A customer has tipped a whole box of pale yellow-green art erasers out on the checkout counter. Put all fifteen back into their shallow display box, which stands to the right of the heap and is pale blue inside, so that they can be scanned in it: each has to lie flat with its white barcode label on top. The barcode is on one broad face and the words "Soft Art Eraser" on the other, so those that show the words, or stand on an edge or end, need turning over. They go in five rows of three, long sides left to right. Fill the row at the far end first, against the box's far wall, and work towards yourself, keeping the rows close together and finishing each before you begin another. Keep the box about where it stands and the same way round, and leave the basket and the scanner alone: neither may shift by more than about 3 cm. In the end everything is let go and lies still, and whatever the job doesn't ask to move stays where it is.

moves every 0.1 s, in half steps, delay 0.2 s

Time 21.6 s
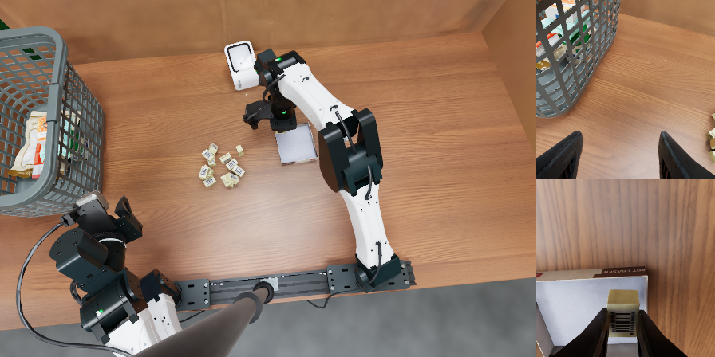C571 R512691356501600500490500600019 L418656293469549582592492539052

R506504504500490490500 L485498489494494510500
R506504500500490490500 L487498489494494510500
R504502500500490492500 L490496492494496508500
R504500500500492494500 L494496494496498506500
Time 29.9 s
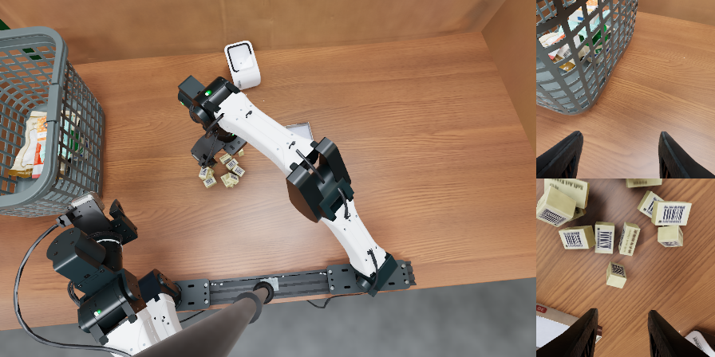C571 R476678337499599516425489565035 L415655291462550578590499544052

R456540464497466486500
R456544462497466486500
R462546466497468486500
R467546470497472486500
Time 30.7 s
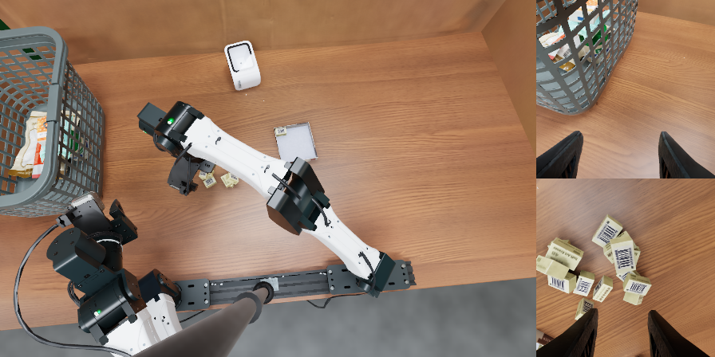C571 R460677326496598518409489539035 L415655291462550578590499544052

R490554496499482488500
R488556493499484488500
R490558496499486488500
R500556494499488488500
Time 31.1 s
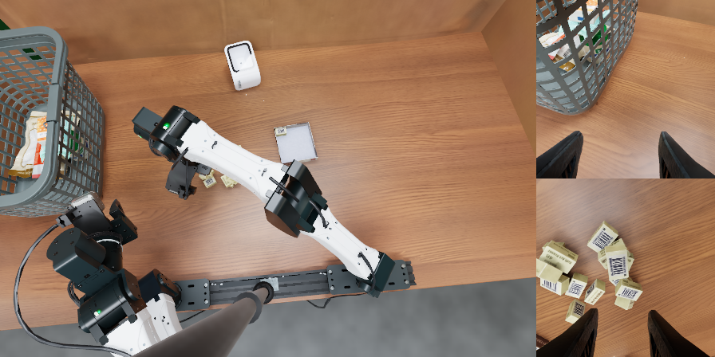C571 R458677325495598519406489532035 L415655291462550578590499544052

R510554493497488486500
R518554491495492484500
R516540493495494486500
R512534495497496490500
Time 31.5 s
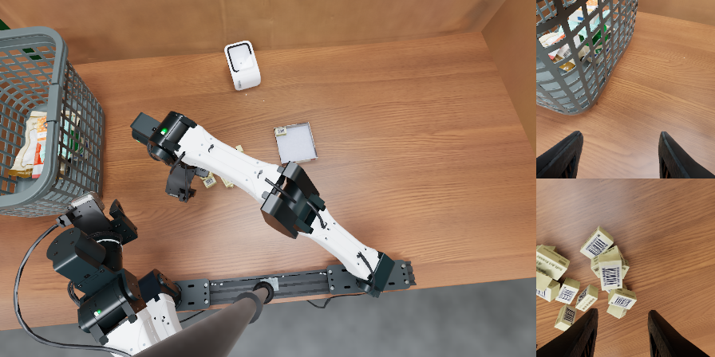C571 R457681325495598519404490528035 L415655291462550578590499544052

R510532495497496490500
R512532495497496490500
R512530495497496490500
R510530495497498490500
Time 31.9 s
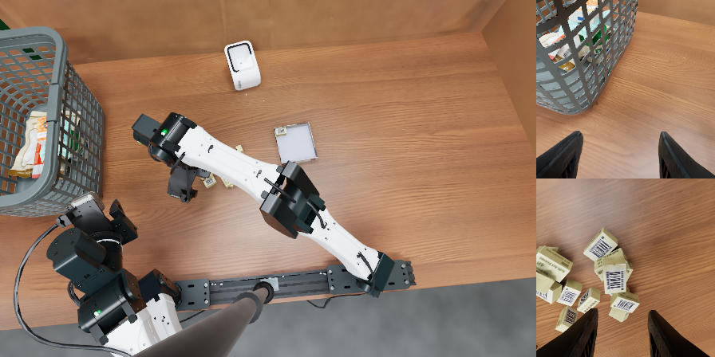C571 R457681325496598519404490527035 L415655291462550578590499544052

R508524496498498494500
R506522496498498494500
R504518498
R500508500
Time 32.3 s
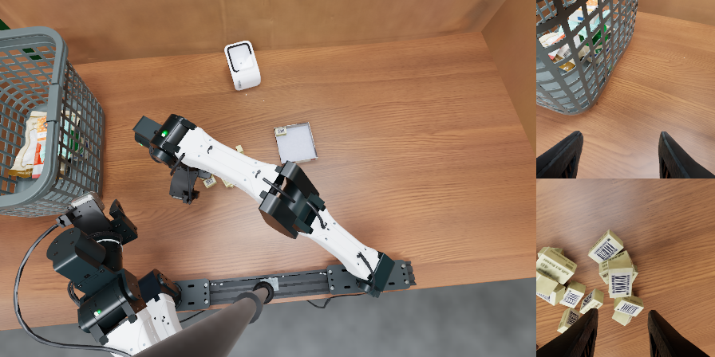C571 R459684324499598518404494526035 L415655291462550578590499544052

R498506500
R498504500
R498504500
hold
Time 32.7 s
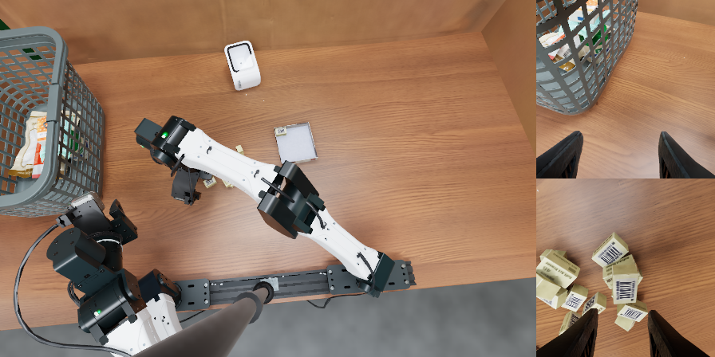C571 R459684324499598518403495526035 L415655291462550578590499544052

R498496502
R498496502
R498496502
R498496502
R498496502
R498496502
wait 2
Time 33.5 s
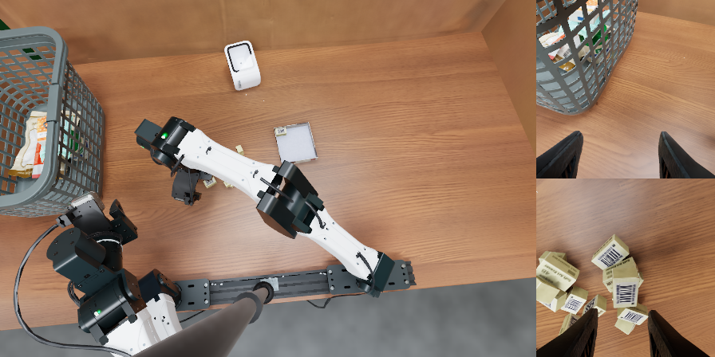C571 R459685324499598518403495525035 L415655291462550578590499544052

hold
R498508500498502500500
R498516500
R498524500
R498528500498504498500
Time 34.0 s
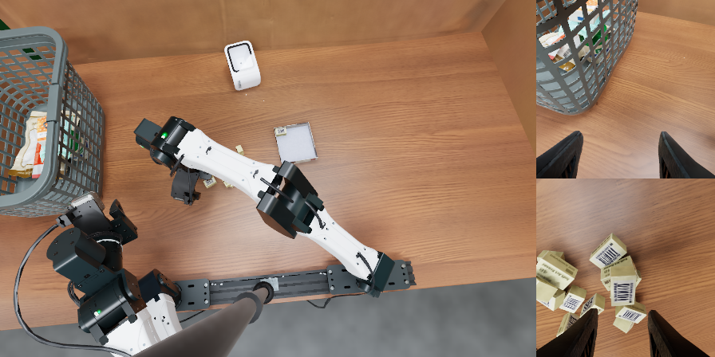C571 R458685324499598518403494525035 L415655291462550578590499544052

R500528498
R502530496496504496500
R502526496496504496500
R502524496
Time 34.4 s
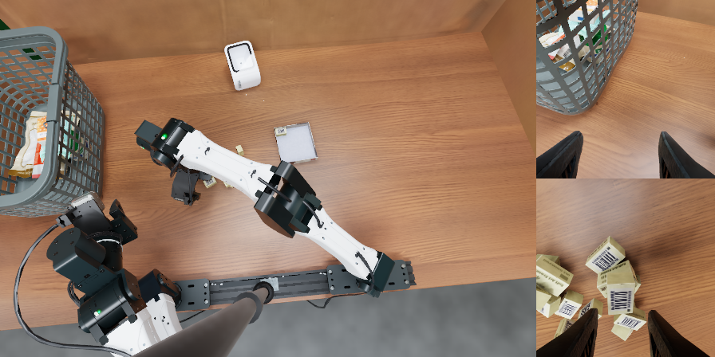C571 R458688324500598518403496526035 L415655291462550578590499544052

R502518498
R502510498
R504510496
R504510496
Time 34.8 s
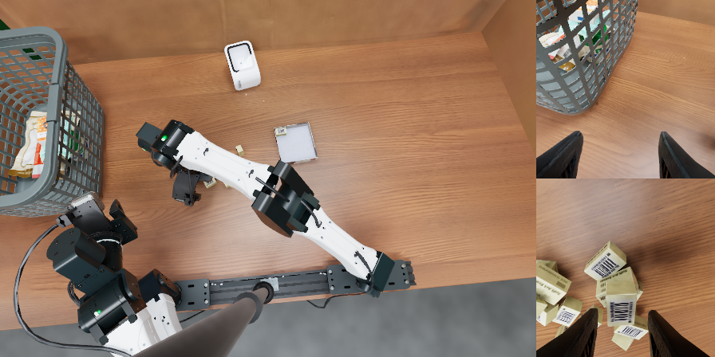C571 R458690324501598517403496526035 L415655291462550578590499544052

R504510496
R504512496
R504510496
R504506496
R502504498
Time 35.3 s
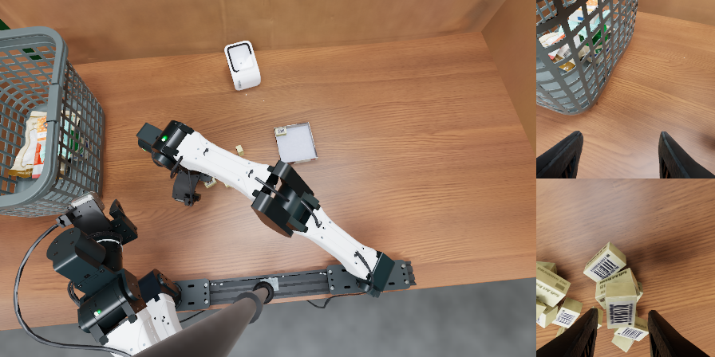C571 R458690324501599517404496527035 L415655291462550578590499544052

R502504498
hold
hold
R500500498500500500478
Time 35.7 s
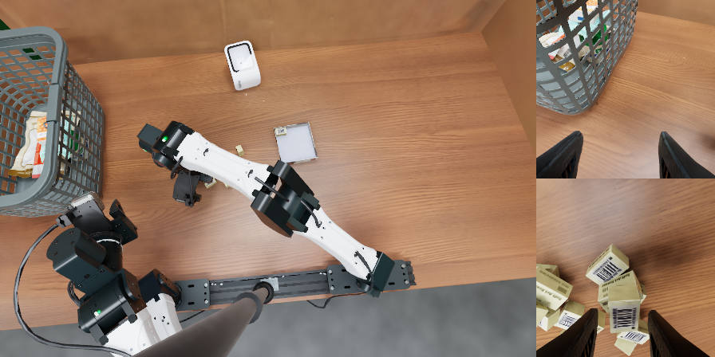C571 R458691324502599517404497527035 L415655291462550578590499544052

R500500500500500500478
R498500500500500500488
R498498500500500500493
R498498500500500500494
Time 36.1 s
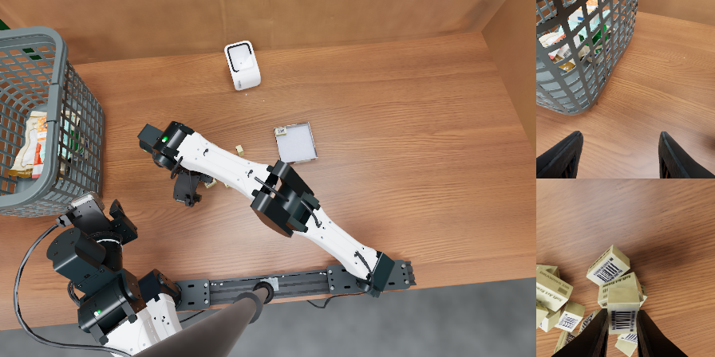C571 R458691324502599517404497527019 L415655291462550578590499544052

R498498500500500500494
R498468500502500504490
R496438500505500510490
R494436500505498510504
R503440512504506508500
R513442523502512504500
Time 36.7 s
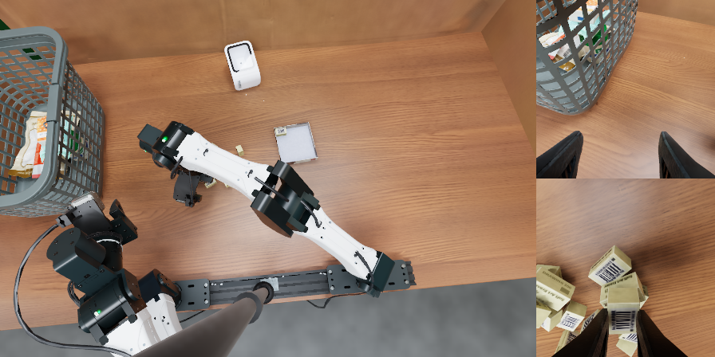C571 R459691324502599516404498528019 L415655291462550578590499544052

R532440540503524510500
R554454547505534510500
R564466543502532506500
R568456547504534508500
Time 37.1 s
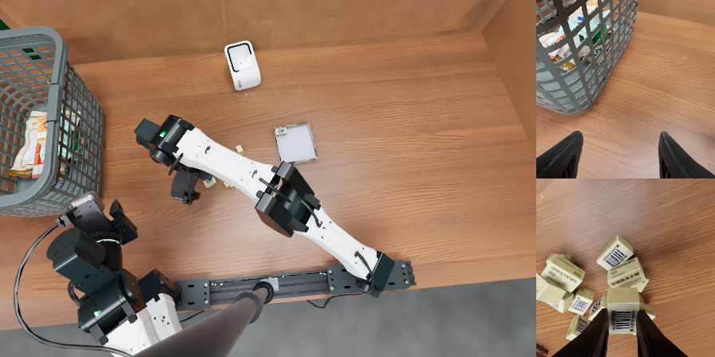C571 R462687325505599515406499534019 L415655291462550578590499544052

R568454547505534510500
R574462546504536508500
R580468548502538506500
R582470550502540506500
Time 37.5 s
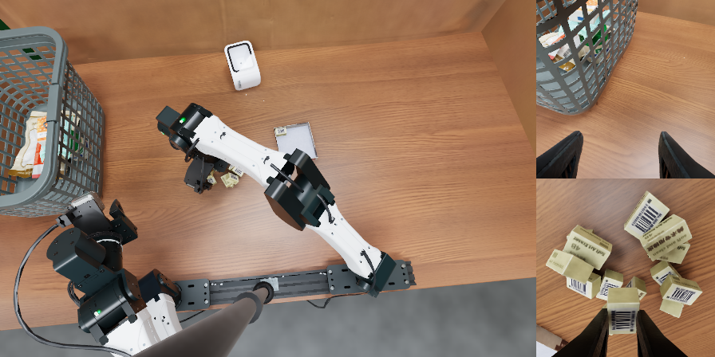C571 R473686331507599514413500550019 L415655291462550578590499544052

R574470544504538506500
R574470546504538508500
R576468546506540508500
R572468544506536508500
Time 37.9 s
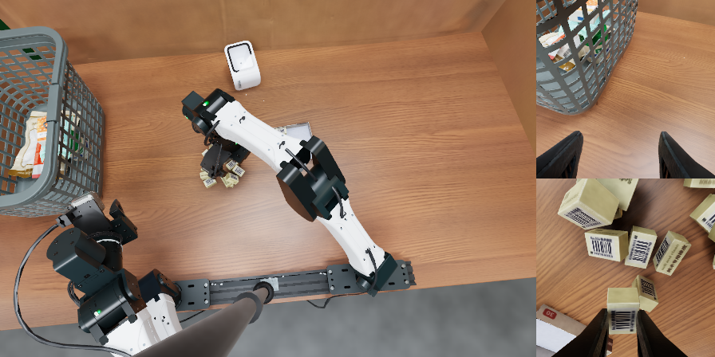C571 R486688338511599511424502565019 L415655291462550578590499544052

R574470544506538508500
R576470544506540508500
R568470539504536506500
R570478544504538506500
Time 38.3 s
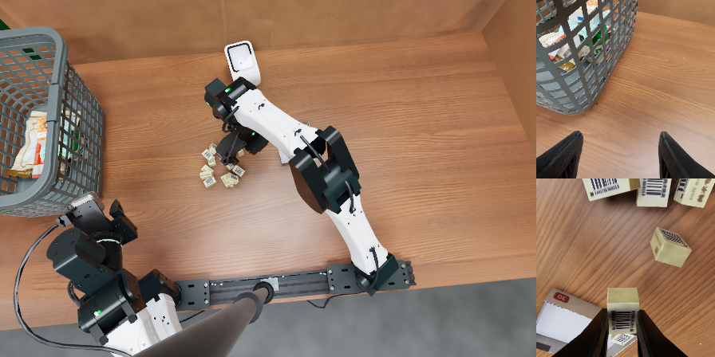C571 R497689344513599508438502579019 L415655291462550578590499544052

R568486545502538504500
R564492545502536504500
R564494543502536504500
R558500539500532504500
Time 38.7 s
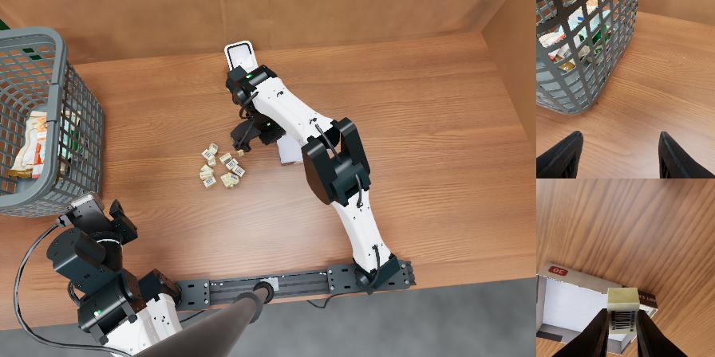C571 R508689351514599507454501589019 L415655291462550578590499544052

R553502531498530504500
R545500528500526504500
R531496522500520504500
R525492521502520504500
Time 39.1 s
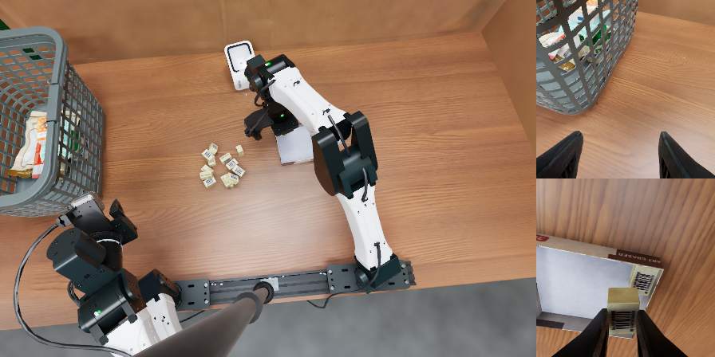C571 R516690355515599504468501595019 L415655291462550578590499544052

R521492521504520506500
R521490521504522506500
R519490519504520506500
R513498515502514504500
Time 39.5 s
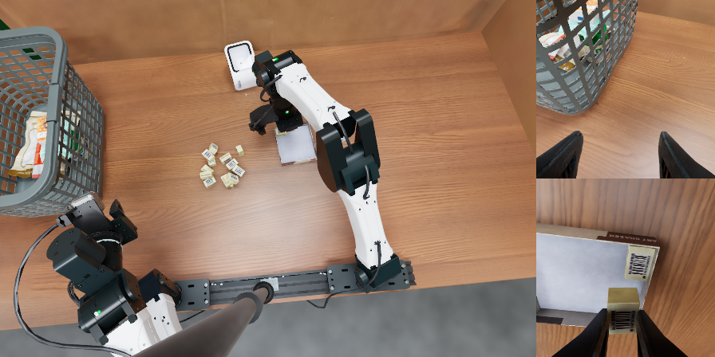C571 R519690357515599503476500597019 L415655291462550578590499544052

R510506508500510504500
R510510506500508504500
R510508504498508504500
R510506502498506504500
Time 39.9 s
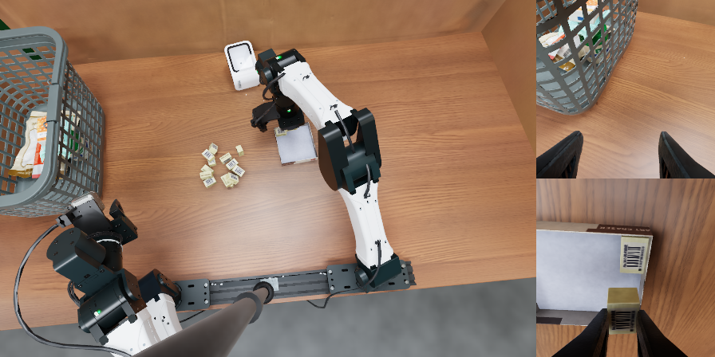C571 R520690358515599503480500598019 L415655291462550578590499544052

R512506503498506504500
R512504503498506502500
R512504503498506502500
R512504503
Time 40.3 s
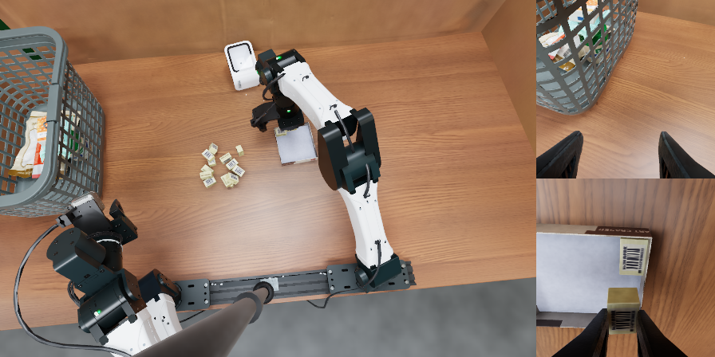C571 R520690358515599503481500598019 L415655291462550578590499544052

R510502502
R504502500
hold
hold
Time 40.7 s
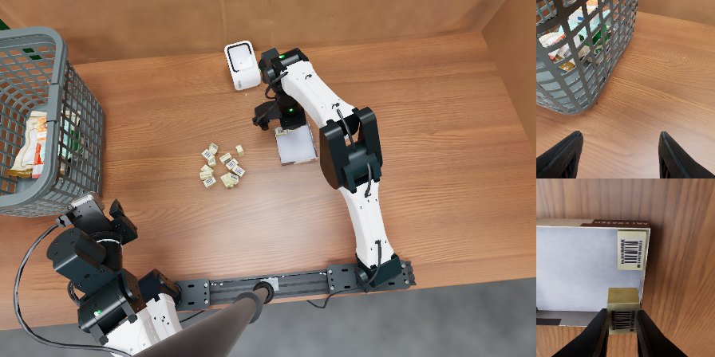C571 R522691359515599502483500599019 L415655291462550578590499544052

hold
hold
R502512500
R502520500498502498500
R504522498
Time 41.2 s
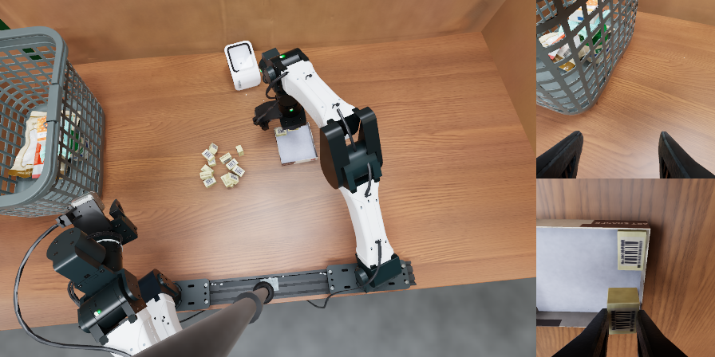C571 R521691359514599502484500599019 L415655291462550578590499544052

R504522496496502498500
R504518498496500498500
R504516498
R504512498
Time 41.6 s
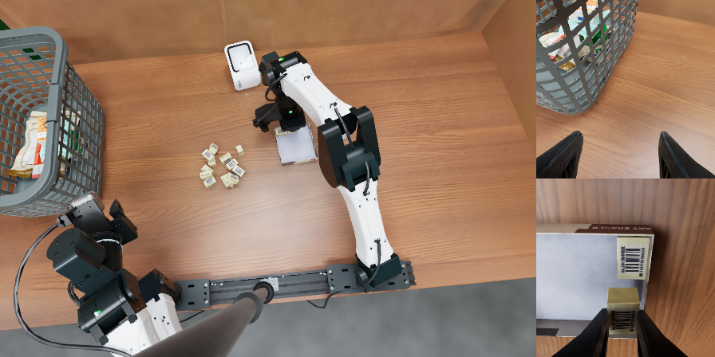C571 R522694358515599500484502599019 L415655291462550578590499544052

R504504500
hold
hold
hold
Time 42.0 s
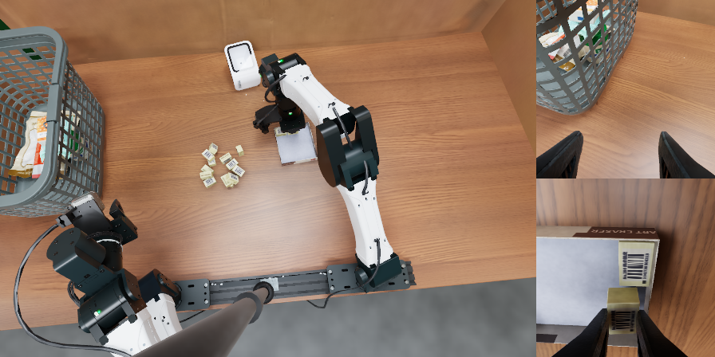C571 R522696358515599499484503599019 L415655291462550578590499544052

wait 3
R498498508502500500500
R493498512506500502500
R491498518508500504500
R493498514506500502500
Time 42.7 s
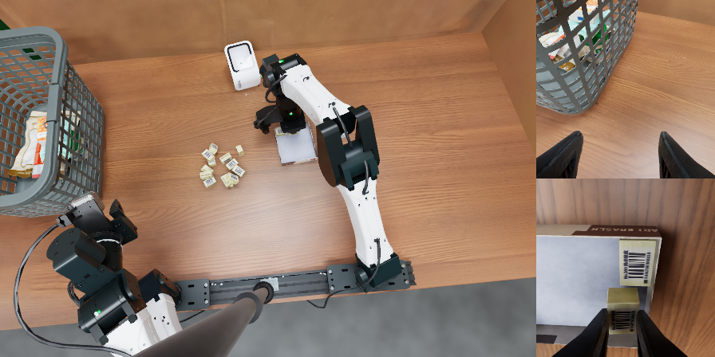C571 R522696359515599500485503599019 L415655291462550578590499544052

R498496504
R498496504
R498496504
R498496504
